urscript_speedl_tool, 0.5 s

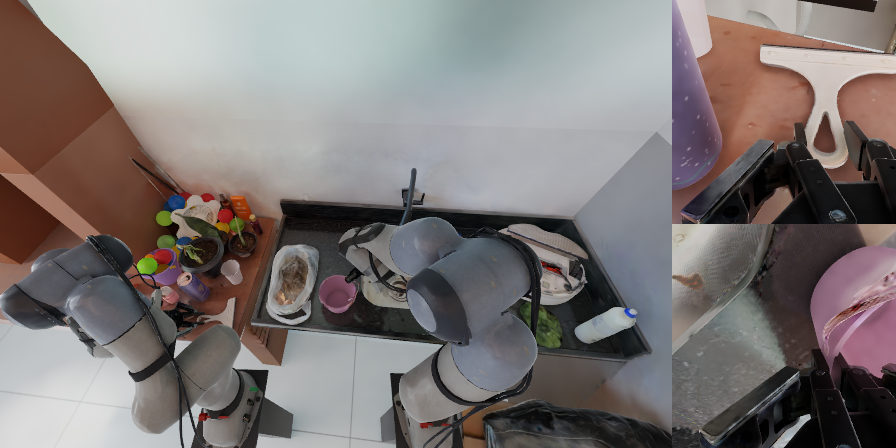R 20 978 512, -45 89 5, -64 -29 -72, 9. L -567 1075 400, 82 52 24, 28 0 -96, 35. Camera 1058, -2 78 63, 100 3 0

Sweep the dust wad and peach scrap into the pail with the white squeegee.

speedl(in_tool([0.000, -0.001, 0.000, 0.00, 0.00, 0.00]), a=5) # right
rq_move(255) # right
speedl(in_tool([0.000, 0.000, 0.000, 0.00, 0.00, 0.00]), a=5) # left
rq_move(254) # left
